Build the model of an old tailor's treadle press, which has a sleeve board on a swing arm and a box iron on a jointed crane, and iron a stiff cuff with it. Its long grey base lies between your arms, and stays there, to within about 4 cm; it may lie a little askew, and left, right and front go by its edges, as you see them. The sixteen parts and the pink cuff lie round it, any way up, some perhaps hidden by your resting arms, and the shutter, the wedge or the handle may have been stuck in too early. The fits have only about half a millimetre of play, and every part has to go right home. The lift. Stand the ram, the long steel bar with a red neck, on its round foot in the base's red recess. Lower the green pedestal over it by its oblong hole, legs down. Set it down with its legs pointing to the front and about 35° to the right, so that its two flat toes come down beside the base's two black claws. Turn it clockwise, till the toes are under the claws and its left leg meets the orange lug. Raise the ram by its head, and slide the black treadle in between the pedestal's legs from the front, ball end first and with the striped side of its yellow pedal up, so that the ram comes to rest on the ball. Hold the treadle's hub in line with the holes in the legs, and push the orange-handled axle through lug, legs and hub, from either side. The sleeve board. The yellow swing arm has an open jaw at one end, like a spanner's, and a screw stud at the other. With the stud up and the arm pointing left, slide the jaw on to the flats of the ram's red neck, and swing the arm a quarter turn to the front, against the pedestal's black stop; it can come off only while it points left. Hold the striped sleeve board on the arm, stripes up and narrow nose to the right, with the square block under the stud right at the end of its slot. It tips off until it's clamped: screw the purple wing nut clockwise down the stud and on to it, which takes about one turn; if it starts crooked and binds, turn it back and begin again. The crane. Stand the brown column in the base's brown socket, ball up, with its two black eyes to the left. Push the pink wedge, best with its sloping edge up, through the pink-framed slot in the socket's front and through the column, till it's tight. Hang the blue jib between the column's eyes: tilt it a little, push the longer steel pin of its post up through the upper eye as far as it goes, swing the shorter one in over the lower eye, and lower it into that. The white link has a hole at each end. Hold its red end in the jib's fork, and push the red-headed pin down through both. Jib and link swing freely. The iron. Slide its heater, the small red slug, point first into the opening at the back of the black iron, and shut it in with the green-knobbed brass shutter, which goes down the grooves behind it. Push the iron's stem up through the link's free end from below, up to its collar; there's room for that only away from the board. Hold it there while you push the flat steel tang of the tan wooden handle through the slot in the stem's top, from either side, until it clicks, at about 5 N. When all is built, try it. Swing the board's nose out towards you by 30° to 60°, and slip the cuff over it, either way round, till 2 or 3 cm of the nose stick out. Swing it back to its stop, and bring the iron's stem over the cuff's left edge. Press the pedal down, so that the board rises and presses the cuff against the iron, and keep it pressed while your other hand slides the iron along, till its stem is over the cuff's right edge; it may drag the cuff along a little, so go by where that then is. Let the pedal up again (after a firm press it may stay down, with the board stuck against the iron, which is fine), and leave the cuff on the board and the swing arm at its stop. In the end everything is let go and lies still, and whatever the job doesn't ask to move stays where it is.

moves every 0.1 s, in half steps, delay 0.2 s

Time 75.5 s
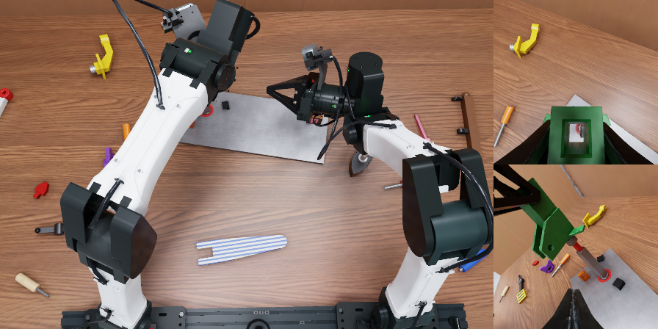C571 R509685355405517528532560574000 L473669365468572561589501545032

R487524485491492502500 L514488498
R488518486491492502500 L513486497
R490518485491494502500 L512486495
R488518486493494501500 L512486495
R488518486493494501500 L512486495
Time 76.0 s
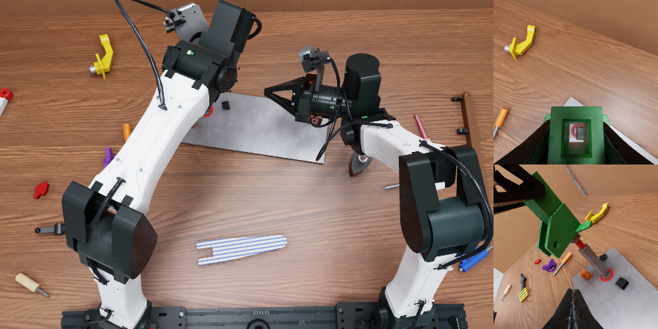C571 R508686355405517526531561573000 L473670365469572562589500545032

R490520485493494501500 L512486495
R491520487493494501500 L512486495
R491520487493494501500 L510486496
R491520487493494501500 L506486498
R491520487493494501500 L502486499
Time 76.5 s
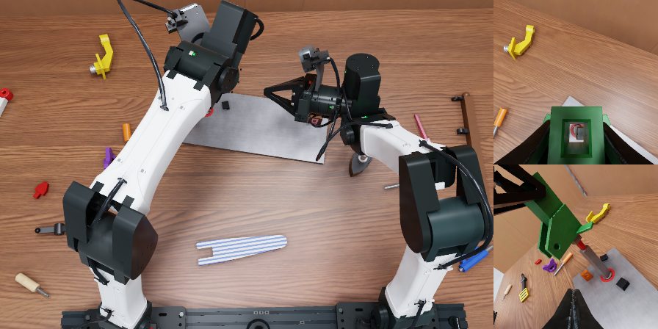C571 R508686355405517526531560574000 L474670365469572563590501544032

R491520487493494501500 L499486498
R492518488493494501500 L499486498
R495512491494496500500 L499488498
R496506495 L499488498
R497502497 L499488498
